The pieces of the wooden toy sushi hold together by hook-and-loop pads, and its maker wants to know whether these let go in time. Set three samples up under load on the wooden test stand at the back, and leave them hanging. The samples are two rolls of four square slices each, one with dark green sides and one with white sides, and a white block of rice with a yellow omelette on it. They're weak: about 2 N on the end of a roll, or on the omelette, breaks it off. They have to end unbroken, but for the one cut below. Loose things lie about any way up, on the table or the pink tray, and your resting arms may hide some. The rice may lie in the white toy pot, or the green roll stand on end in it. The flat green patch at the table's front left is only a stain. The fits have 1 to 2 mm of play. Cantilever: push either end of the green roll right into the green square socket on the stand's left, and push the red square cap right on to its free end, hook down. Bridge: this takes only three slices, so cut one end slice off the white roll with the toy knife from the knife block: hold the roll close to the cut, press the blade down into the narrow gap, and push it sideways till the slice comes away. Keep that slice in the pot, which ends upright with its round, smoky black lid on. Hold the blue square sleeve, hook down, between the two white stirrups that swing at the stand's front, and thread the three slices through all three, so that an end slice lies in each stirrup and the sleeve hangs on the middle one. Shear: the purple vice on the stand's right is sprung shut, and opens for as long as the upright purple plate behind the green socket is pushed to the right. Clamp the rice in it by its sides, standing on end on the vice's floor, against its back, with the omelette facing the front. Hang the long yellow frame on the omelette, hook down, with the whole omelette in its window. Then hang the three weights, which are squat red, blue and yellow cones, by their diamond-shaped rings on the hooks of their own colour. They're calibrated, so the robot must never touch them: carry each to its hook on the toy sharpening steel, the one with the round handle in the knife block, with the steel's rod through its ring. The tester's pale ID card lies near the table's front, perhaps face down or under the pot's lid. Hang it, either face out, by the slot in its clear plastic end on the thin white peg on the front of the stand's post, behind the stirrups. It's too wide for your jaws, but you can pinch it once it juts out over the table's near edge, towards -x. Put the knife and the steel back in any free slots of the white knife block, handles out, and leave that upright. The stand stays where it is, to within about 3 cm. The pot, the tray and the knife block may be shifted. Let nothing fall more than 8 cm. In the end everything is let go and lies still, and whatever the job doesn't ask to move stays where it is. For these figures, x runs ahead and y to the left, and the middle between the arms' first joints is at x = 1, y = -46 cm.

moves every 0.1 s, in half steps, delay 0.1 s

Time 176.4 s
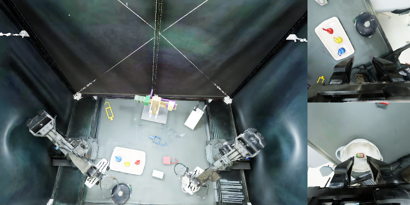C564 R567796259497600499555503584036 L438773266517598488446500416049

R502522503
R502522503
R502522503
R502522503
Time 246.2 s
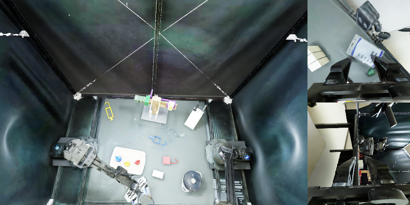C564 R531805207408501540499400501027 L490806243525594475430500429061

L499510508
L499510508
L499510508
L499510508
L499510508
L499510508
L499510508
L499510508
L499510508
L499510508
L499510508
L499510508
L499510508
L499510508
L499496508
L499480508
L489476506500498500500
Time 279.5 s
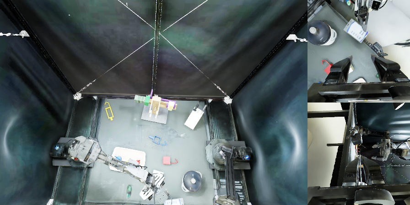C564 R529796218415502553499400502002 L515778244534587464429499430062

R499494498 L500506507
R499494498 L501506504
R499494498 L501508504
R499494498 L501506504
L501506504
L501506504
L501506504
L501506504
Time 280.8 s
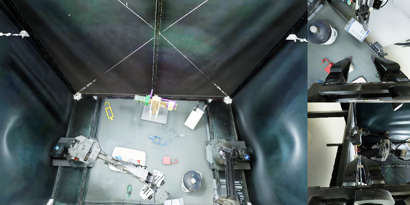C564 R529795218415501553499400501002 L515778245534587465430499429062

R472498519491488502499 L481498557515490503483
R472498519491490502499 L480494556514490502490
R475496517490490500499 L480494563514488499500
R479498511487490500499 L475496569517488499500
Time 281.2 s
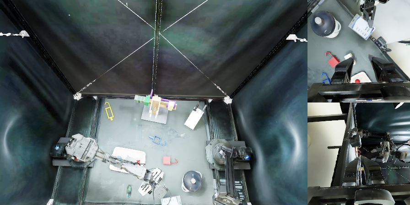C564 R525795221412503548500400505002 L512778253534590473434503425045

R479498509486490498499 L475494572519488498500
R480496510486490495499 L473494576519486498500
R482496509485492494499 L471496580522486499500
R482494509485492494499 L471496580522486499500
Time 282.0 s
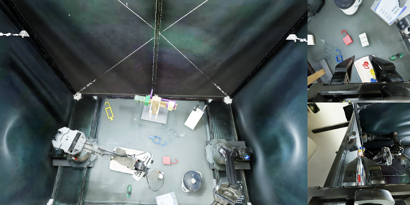C564 R519791224409515538492402520002 L503774279540592500449522417045

R483488521486496488499 L468504583523486500500
R483488523487496487499 L468504583523484500500
R484486532491496484499 L468508583523484500500
R484484538492494483499 L468510583524484502500
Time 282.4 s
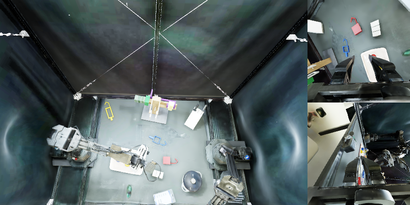C564 R515788228409524534485405527002 L497773293540590515458533416045

R483484541495494484499 L468510583526484501500
R484486548497494482499 L468512583526484501500
R485486552499492483499 L468514583526484501500
R484486555499490483499 L469516582526484501500
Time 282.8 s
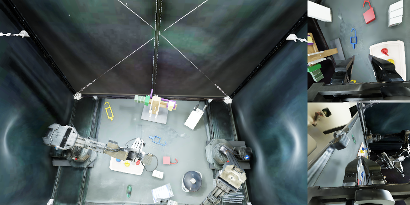C564 R512783235411533530475407529002 L492773307539587531467545417045

R487488558504488482499 L469518584526484501500
R489490561507486482499 L470518583527484502500
R492492562508486484499 L472518582525484503500
R491496567510484487499 L478518583526484501500
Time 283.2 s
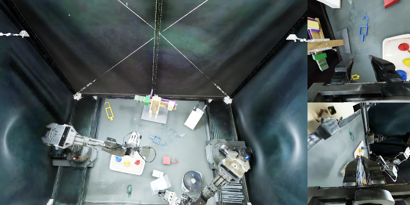C564 R510779246412541524465410524002 L487775322536581547477556421045

R491500570513482487499 L480520586527482502500
R494504565514484489499 L484522578525484503500
R497508568514484489499 L493524573525488503500
R498514572516484491499 L499524571526488505500
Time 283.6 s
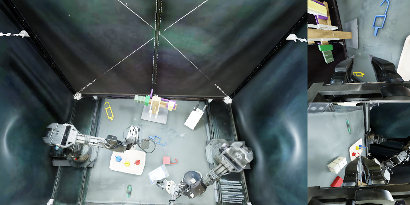C564 R508776259412544519458410513002 L484775335532572561488567427045

R497516565514486492499 L501522564524490505500
R498522570516488491499 L507520558522492506500
R499526571517488492499 L515518552521494504500
R500528566514492492499 L516514543518496504500
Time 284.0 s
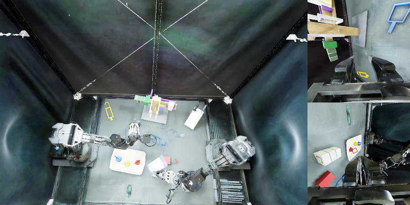C564 R507776271412545516455411501002 L484777346528564571492576435045

R500530568512494493499 L520508535514498502500
R499532571511496494499 L519510531512498503500
R501534567510496493499 L518510527512498503500
R501536570508498491499 L513508517510498503500
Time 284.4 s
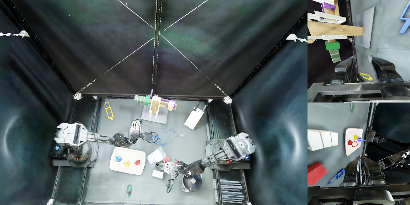C564 R507778284412544516454412492002 L486778352526559576493580441045

R499538571508498491499 L509508508
R500538566507500492499 L508508504
R501540570507500492499 L508508501
R501548570507498490499 L508508501
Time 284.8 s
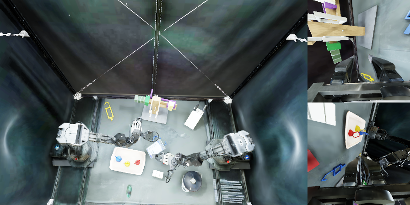C564 R506780296412544517453412487002 L487778353526557578493581442045

R503552566506500488499 L506510501
R502556569506500485499 L507510500
R499558571508498484499 L506510501
R500556566506498485499 L507510500
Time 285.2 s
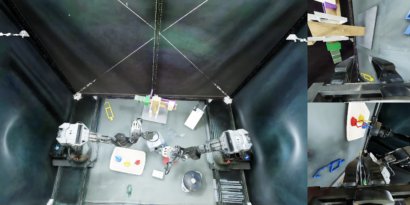C564 R505783308413546518451414482002 L487777353526557578494581442045

R498554570509496486499 L507510500
R492550572511494484499 L507510500
R491546567509496486499 L507510500
R488542570513494485499 L507510500
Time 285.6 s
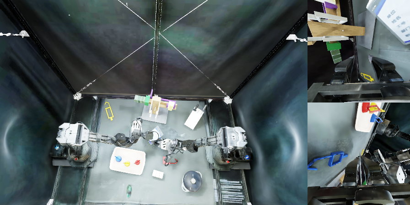C564 R505788320415550519447419474002 L487778353526557578494582442045

R486540574518492484499 L506506501
R487538563516494485499 L504504499
R489534564519492485499
R484532565525486486499
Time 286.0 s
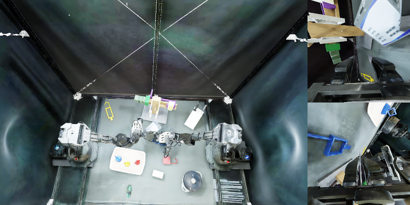C564 R503791332417553520444426463002 L487779354525557578493582443045

R484526568527486487499
R486524571529488488499
R487520558528488491499
R486516551525488493500
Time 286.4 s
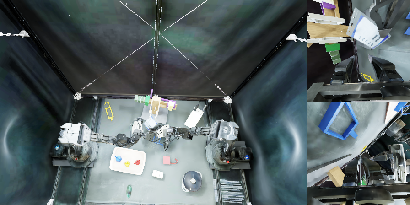C564 R501791343418553522444438445002 L488779354525557579493582443045

R491514547523490497499
R492512542522492499500
R495514529514496499500
R497516525510496500499
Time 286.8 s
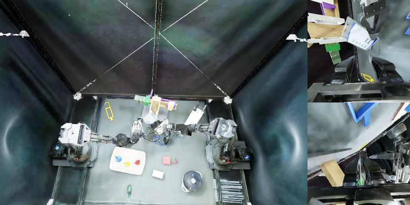C564 R500790350417549525449448432002 L488779354525557579493582443045

R494514522510496500500
R497514525511498501500
R497516520506498501500
R498516517504500502499
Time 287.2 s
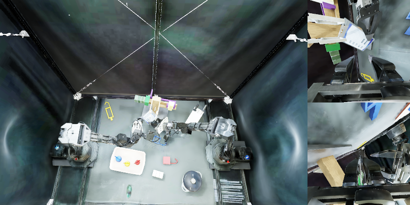C564 R500788353415546526452452426002 L488779354525557579493582443045

R501516517506498501500
R502516519507498502500
R503518520507498502500
R502520516
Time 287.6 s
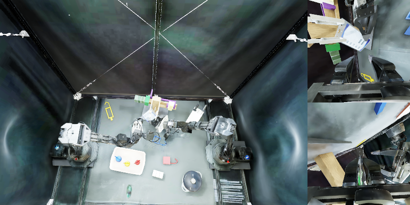C564 R500787355413542526455454423002 L488779354525557579493582443045

R500522507
R500526503
R500526500
R500526500
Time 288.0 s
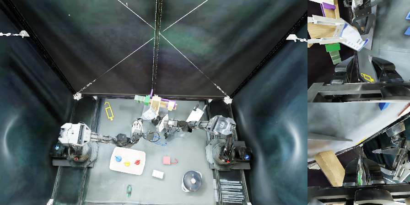C564 R500786357412540526456455422002 L488779354525557579493582443045

R500526500
R500526500
R500526500
R500520500
R498510501
R498506501
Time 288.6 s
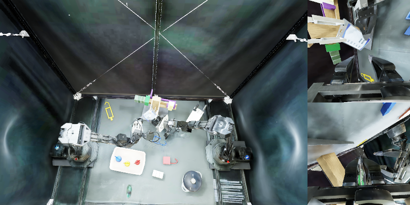C564 R500789357413541526456455422002 L488779354525557579493582443045

hold
hold
hold
hold
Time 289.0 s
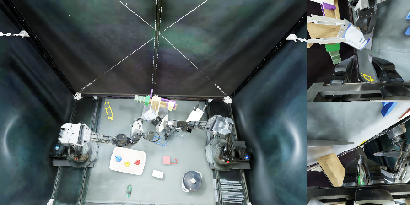C564 R500789357413542526455455422002 L488779354525557579493582443045

hold
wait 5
R500500503
R500502507
R504504512
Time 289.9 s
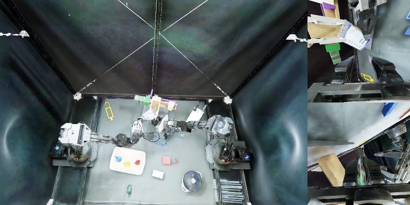C564 R500790357413541526455455422002 L488779354525557579493582443045

R505504516
R505502519
R506502518
R506502518
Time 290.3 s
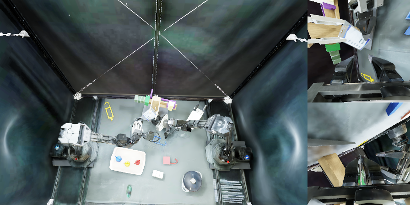C564 R500790359413542526456456422002 L488779354525557579493582443045

R505502519
R504502515
R503500508
R504500505
